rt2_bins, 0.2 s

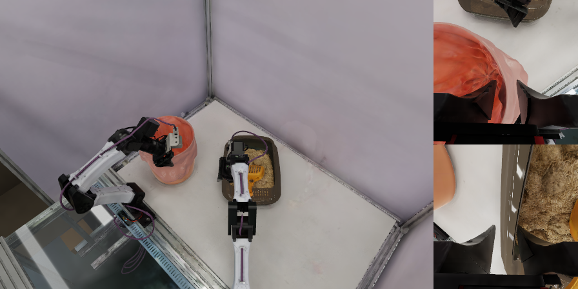R 358 107 54, 5 48 -88, 66 -67 -33, 41. L 203 257 230, 59 -40 -70, -63 -77 -10, 42. Camera -155 -346 1200, 44 42 -79, 69 -72 0

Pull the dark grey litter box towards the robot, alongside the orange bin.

0 128 128 128 127 128 128 156 128 128 128 128 128 128 129
